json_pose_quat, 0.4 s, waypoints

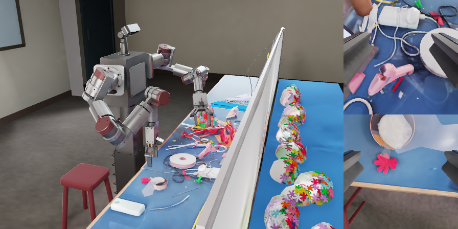R 290 -415 138, 0 0 -100, 12 -99 0, 81. L 436 -14 204, 31 -67 -67, -92 -38 -6, 62. Camera 842 -1681 888, -32 88 -34, 94 34 0
{"right": {"position": [0.290, -0.415, 0.138], "rotation": [0.002, -0.998, -0.058, 0.002], "gripper": 0.081}, "left": {"position": [0.436, -0.014, 0.204], "rotation": [0.204, 0.752, -0.520, 0.350], "gripper": 0.062}}

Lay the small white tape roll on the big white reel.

{"right": {"rotation": [0.002, -0.998, -0.064, 0.006], "gripper": 0.082}, "left": {"position": [0.528, 0.095, 0.088], "rotation": [0.143, 0.824, -0.478, 0.267], "gripper": 0.064}}
